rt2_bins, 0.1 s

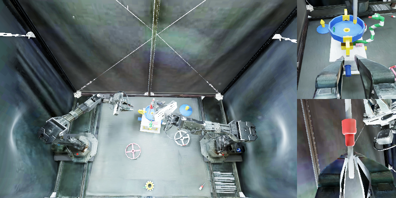R 174 -10 403, 67 57 -47, -60 79 11, 9. L 210 122 249, -13 -92 -38, -99 13 2, 17. Camera -230 48 1236, 46 -3 -89, 0 -100 3

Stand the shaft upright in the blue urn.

0 129 127 125 125 128 128 255 128 128 128 128 128 128 188
